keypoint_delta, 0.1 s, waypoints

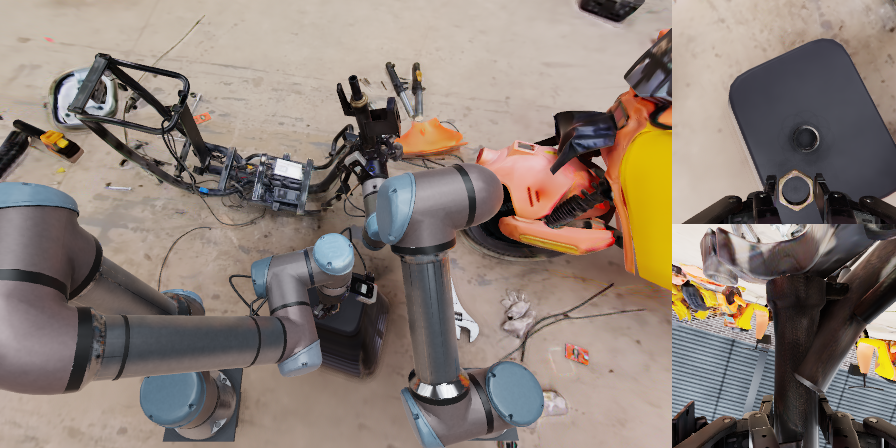R 107 787 773, -8 -8 99, -96 27 -6, 42. L 9 923 310, 1 100 0, 64 -1 77, 36. Camera 1201, 2 86 51, 100 -2 0

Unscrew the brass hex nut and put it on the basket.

R502500499458511499535489503 L500533494475501472522500528
